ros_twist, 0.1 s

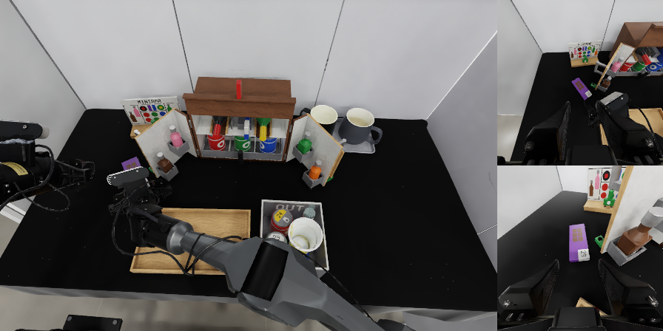R 348 245 48, 67 45 -59, 48 -87 -11, 69. L 297 298 225, 68 -2 -73, -2 -100 0, 45. Camera 21 -49 638, 57 1 -82, 2 -100 0

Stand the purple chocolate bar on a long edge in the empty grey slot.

right_twist: {linear: {x: 0.018, y: 0.015, z: 0.022}, angular: {x: -0.15, y: -0.32, z: 0.14}}
right_gripper: {position: 0.070}
left_twist: {linear: {x: 0.000, y: 0.000, z: 0.000}, angular: {x: 0.00, y: 0.00, z: 0.00}}
left_gripper: {position: 0.046}
